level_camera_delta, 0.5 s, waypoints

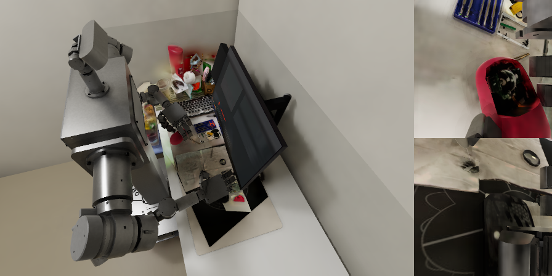R 35 927 410, -17 76 63, -97 -25 4, 71, tips -59 -52 145, -79 -133 144, -56 -154 142, -6 -90 64. L -152 900 660, -5 100 -7, 90 1 -44, 48, tips -57 82 129, -68 144 127, -40 155 127, -11 105 32. Camera 973, 0 82 57, 100 0 0

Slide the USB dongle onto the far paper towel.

R499504509497499499501t500500500i500500500m501503499r500500500 L500500500500500500499t500500500i500500500
